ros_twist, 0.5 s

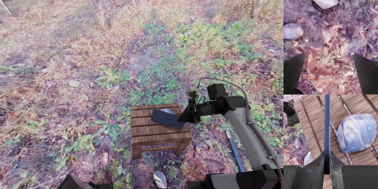R 257 -160 296, 16 91 -39, 89 -30 -33, 9. L -87 -9 119, 57 -32 -75, -41 -91 8, 87. Camera -67 30 823, 69 0 -73, -3 -100 -2

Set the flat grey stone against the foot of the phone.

right_twist: {linear: {x: 0.001, y: -0.001, z: 0.000}, angular: {x: 0.00, y: 0.00, z: 0.00}}
right_gripper: {position: 0.000}
left_twist: {linear: {x: 0.167, y: -0.065, z: -0.092}, angular: {x: 0.14, y: 0.09, z: 0.52}}
left_gripper: {position: 0.087}
